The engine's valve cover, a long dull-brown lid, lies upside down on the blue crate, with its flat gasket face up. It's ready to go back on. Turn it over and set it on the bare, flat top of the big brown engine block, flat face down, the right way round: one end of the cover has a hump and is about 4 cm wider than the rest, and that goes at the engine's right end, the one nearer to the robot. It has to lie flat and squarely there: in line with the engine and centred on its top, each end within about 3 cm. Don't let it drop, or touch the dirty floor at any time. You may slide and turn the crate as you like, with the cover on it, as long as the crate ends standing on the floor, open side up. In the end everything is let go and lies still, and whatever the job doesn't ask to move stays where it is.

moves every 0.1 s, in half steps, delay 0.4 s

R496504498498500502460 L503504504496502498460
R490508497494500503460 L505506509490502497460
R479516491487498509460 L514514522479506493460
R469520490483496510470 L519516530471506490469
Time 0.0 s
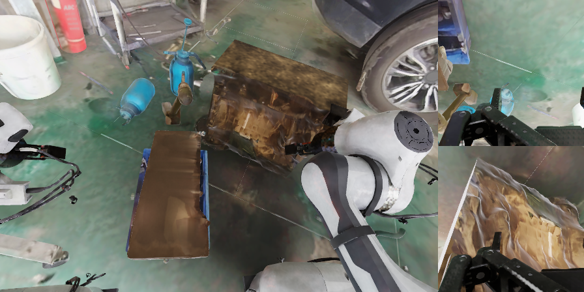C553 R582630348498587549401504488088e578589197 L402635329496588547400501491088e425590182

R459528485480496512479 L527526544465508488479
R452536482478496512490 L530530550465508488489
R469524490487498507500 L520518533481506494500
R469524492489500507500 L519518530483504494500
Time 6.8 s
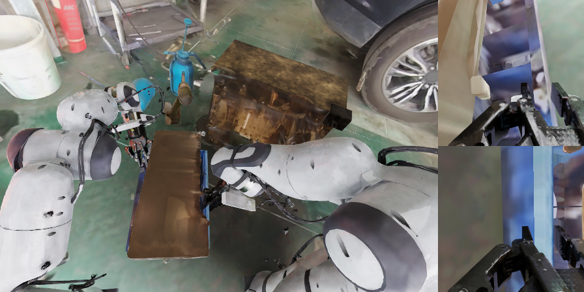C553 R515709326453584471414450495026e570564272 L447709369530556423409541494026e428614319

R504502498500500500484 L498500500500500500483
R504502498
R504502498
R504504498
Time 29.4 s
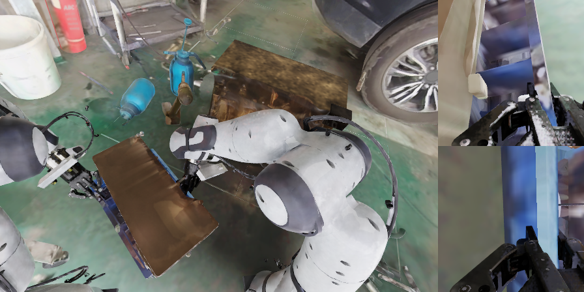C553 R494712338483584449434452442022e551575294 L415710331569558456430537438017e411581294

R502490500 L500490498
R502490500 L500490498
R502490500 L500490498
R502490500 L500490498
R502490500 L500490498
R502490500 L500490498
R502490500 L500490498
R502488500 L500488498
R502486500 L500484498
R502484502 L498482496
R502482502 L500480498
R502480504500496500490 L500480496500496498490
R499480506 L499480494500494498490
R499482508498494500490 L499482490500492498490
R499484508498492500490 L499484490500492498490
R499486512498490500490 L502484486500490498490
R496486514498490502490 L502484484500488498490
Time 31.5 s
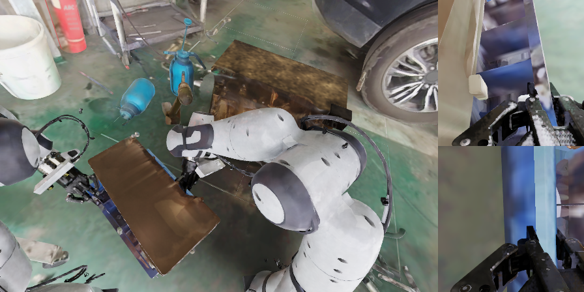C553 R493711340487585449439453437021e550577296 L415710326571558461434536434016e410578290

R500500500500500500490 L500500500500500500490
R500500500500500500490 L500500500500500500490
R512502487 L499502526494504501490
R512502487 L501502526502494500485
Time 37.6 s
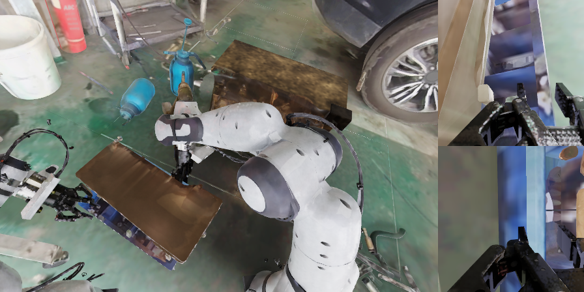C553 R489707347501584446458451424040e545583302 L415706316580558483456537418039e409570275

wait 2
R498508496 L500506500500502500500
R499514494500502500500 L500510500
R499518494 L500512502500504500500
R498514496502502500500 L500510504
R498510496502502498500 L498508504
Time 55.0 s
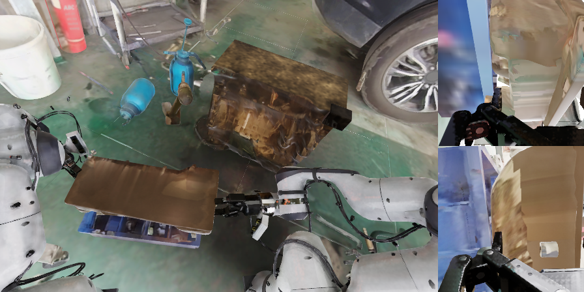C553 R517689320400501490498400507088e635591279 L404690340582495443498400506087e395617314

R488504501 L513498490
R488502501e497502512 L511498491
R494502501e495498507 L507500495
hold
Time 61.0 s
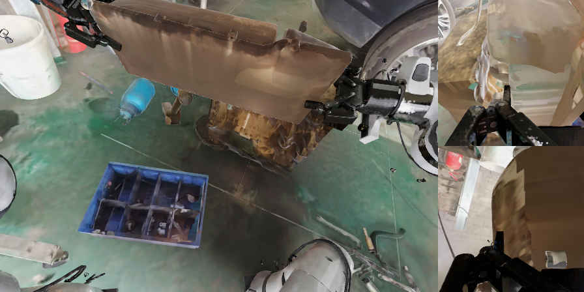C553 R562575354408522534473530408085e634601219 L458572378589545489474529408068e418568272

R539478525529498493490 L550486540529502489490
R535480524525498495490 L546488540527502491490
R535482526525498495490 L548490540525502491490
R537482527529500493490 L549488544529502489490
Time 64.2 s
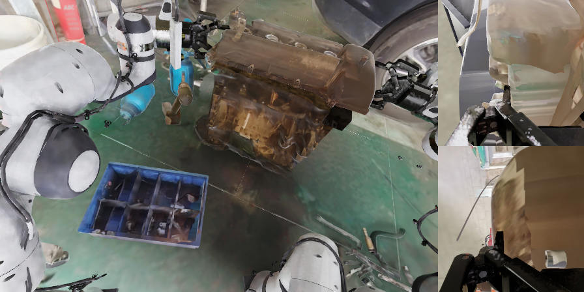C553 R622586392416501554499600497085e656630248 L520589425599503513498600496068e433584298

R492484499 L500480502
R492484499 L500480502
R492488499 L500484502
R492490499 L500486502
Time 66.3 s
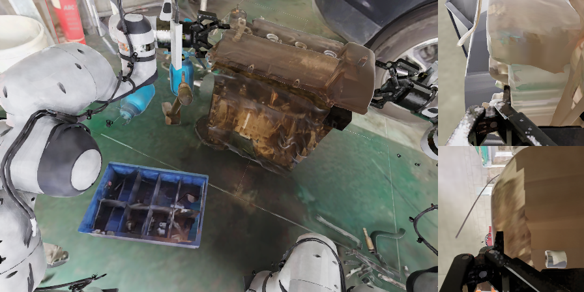C553 R622586393415500553500600500085e657633249 L520589426599502513498600499068e433585300

R498512500502504504490 L510488513502504500490
R496506500 L507488509
R494506499502502502490 L507486509502504500490
R496508500502502502490 L509488509502504502490
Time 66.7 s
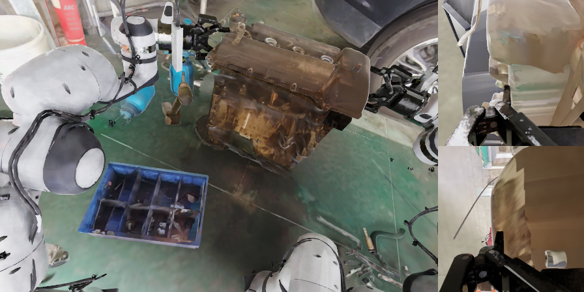C553 R622591394416498555498600501085e657636248 L521591428599503512497600501068e433587302

R496506500 L507488507
R494500499 L504490502
R494498499 L502492500
R494498499 L502492498
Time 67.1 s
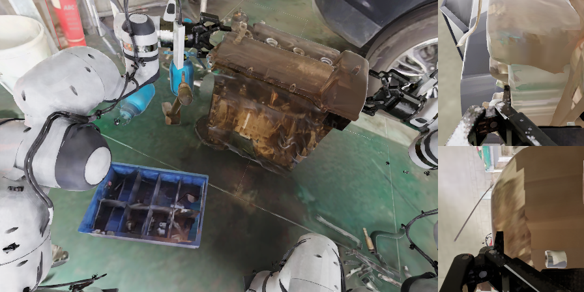C553 R622593394417496556496600502085e657639247 L522591430599504510495600501068e434591305

R494498499 L502492498
R494498499 L502492498
R494498499 L502492498
R494498499 L502492498
R494498499 L502492498
R494498499 L502492498
R494498499 L502492498
R494498499 L502492498
R494498499 L502492498
R494498499 L502492498
R494498499 L502492498500500498514
R494498499 L502490498500500498510
R494498499 L502490500500500498510
R496498500 L500492502
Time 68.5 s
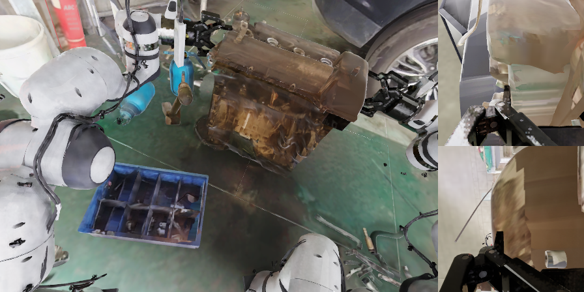C553 R622594394418495557495600502085e657640246 L522591430599505509495600502068e434593306

R496498500 L494492503
L491492505
L489494507
L485494508
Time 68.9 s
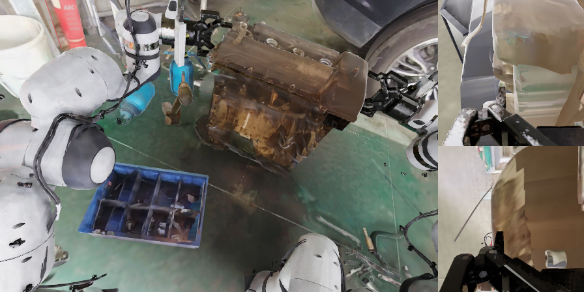C553 R622594394418495556496600502085e657640246 L523590430599505509495600502078e434593306

L483494510
L478494512
L474494513
L472494515
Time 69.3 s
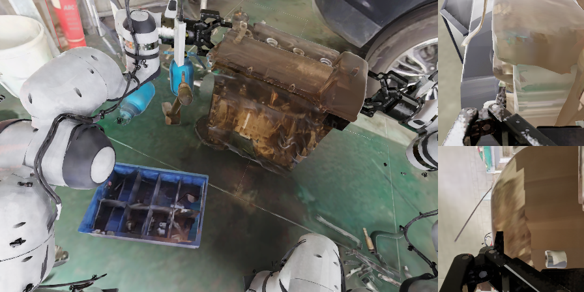C553 R622594394418495556496600502085e657640246 L523590430600504509495600502078e434593307

R498500500498500498490 L472506515
L476516513
R498500500498500496490 L478520512
L480516512
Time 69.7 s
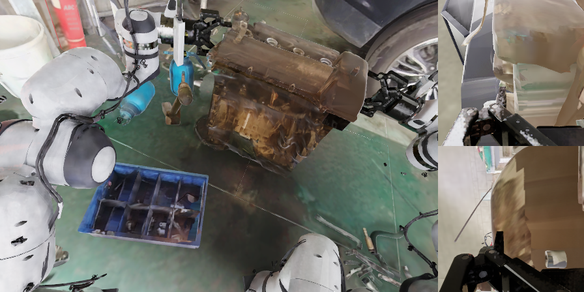C553 R622594394418495557496600502085e657640246 L522589430600504508496600502078e434594307

R500502498498500498490 L480514512
L480516512
R500502498497500496490 L480522512
L483522510
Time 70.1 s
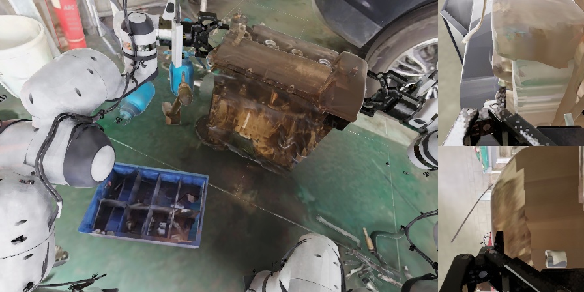C553 R622594394418498557498600501085e657638246 L521592431600504508496600502078e434594308

Re500504502 L485520508
Re502510502 L485510508
L487504509
L487504509
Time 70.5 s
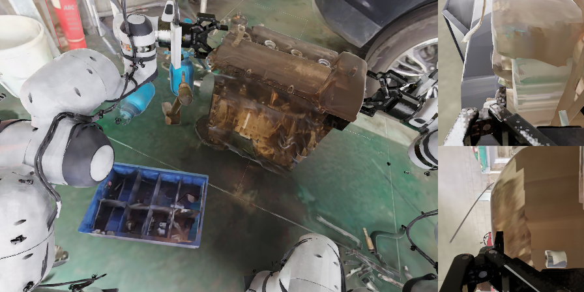C553 R622594394418499557499600500085e657638246 L520594431600504508496600502078e433594308

L487504509
L487504507
L489504507
L494504503
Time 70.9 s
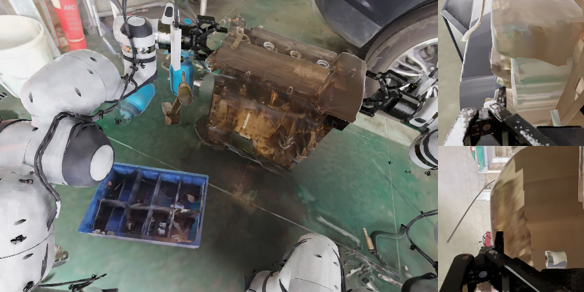C553 R621594393418500557500600500085e657638246 L520595431600504508496600502078e433594308

L500504500
L502504500
L502504500
L502504500
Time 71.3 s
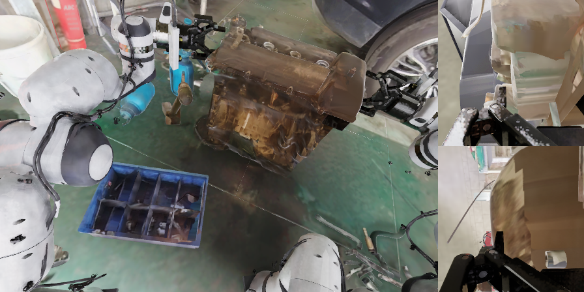C553 R621594393418500557500600500085e657638246 L518595432599504509496600502078e433594308

L502504500
L502504500
L500504500
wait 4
R498498502500500500514 L500502500500500500510
R496498502 L498502500500500500510
R498498500 L496504502500500500508
L492504501
R498500498 L486504500
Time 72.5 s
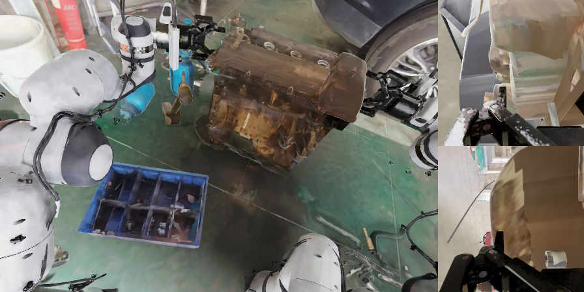C553 R622594393418500557500600500085e657638246 L518595432599504509496600502079e433594308

R502500498 L482502500
R507502495 L476500501
R511504493 L471498503
R517508490 L463498504
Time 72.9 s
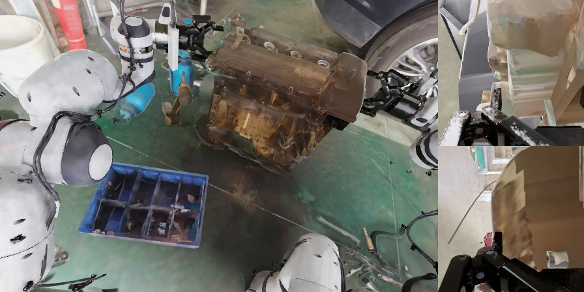C553 R622594393418500557500600499088e657638246 L517596433599504510495600502088e432594308

R519512490 L457498505
R528518487 L457498505
R526522487 L465498504
R524524489 L473498503
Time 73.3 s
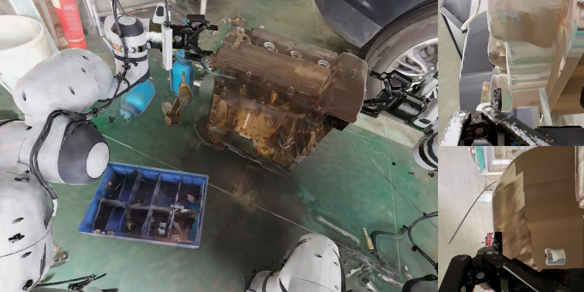C553 R624593392418500557500600499088e657639245 L512596434599504510496600502088e430595308

R511520493 L482500502
R506516497 L484500502
R506514497 L486500502
R509514495 L486498500
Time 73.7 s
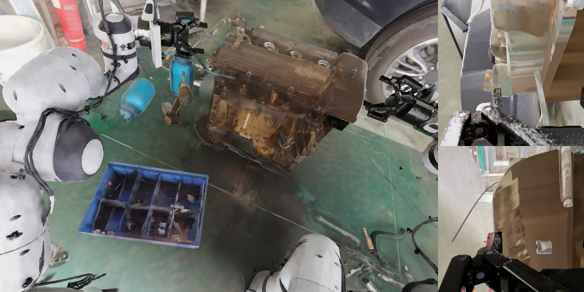C553 R632595389418500558499600499088e657640244 L503596435599504510496600502088e427595309

R504512497 L486498500
R502512498 L488498501
R502512498 L488498501
R504512497 L488500501
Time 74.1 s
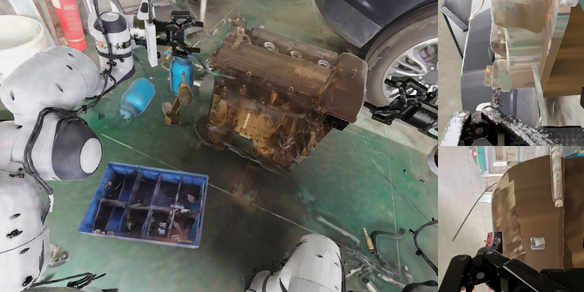C553 R636595388418500558499600499088e656640243 L500596435599504510496600502088e426595309

R498512498 L492500501
R492512501
R488512503
R490510503
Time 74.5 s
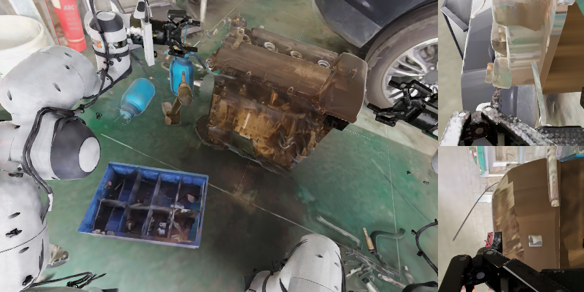C553 R638596386418500558499600499088e656641243 L498596436599504510496600502088e425596309

R490510503
R494508503
R496506502
hold
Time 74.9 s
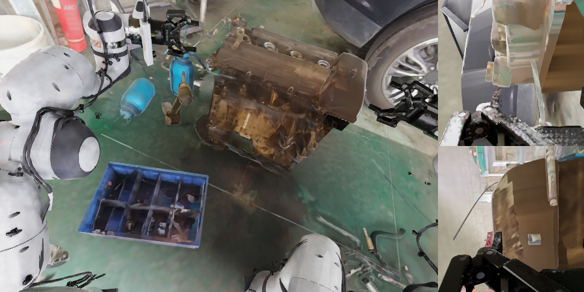C553 R639596386418500557500600499088e656641243 L497596436599504510496600502088e425596309

hold
hold
hold
hold
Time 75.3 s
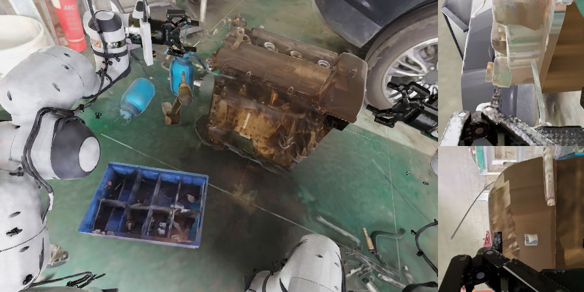C553 R638597386418500557500600500088e656641243 L497596436599504509496600502088e425596310

hold
hold
hold
hold
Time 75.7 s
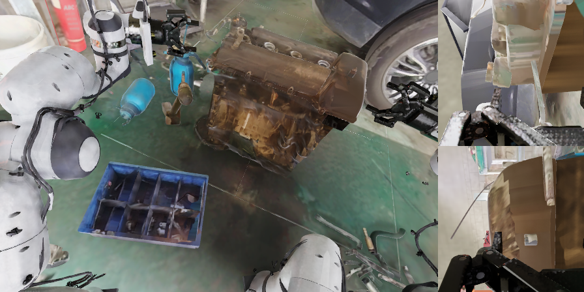C553 R638597386418500557500600500088e656641243 L497596436599504509496600502088e425596310

hold
hold
hold
hold
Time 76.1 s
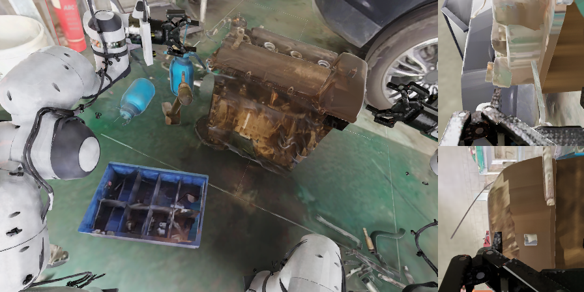C553 R638597386418500557500600500088e656641243 L497596436599504509496600502088e424596310

hold
hold
hold
hold
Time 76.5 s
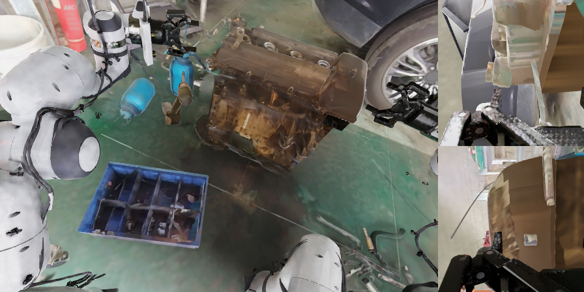C553 R638597386418500557500600500088e656641243 L497596436599504509496600502088e424596310

done
